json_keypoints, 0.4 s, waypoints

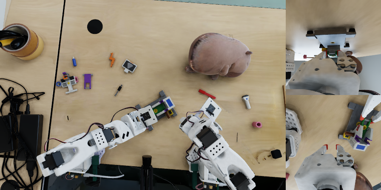R 97 -108 86, 13 5 -99, 64 76 12, 19. L 116 1 47, 40 -70 -59, 87 49 1, 21. Camera 101 17 669, 12 1 -99, 7 -100 0
{"right": {"points": [81.5, -114.0, 205.0, 84.1, -122.4, 83.8, 109.0, -93.1, 88.5]}, "left": {"points": [68.8, 85.1, 117.7, 134.3, 10.7, 47.0, 98.4, -9.2, 46.6]}}

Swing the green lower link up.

{"right": {"points": [81.5, -114.0, 204.9, 84.2, -122.2, 83.7, 108.9, -93.2, 88.4]}, "left": {"points": [71.3, 85.7, 118.9, 133.0, 9.5, 48.1, 106.9, -5.4, 47.8]}}
